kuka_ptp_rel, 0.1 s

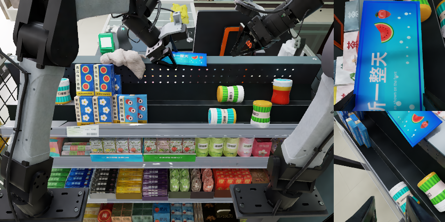R joints -8 90 88 -85 -41 -49, 290 -207 239, 13 64 -75, 71 -59 -38, 31. L joints -29 125 111 -52 36 62, 397 -50 148, 0 -67 -74, -99 11 -10, 56. Camera -244 -3 551, 71 -3 -70, -3 -100 1

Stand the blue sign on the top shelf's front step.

R: PTP_REL {A1 -0.06, A2 -0.29, A3 -0.08, A4 0.24, A5 0.18, A6 0.31}
R: GRIP(29.6)
L: PTP_REL {A1 -0.42, A2 -1.81, A3 -3.54, A4 3.83, A5 -0.06, A6 2.35}
L: GRIP(46.3)
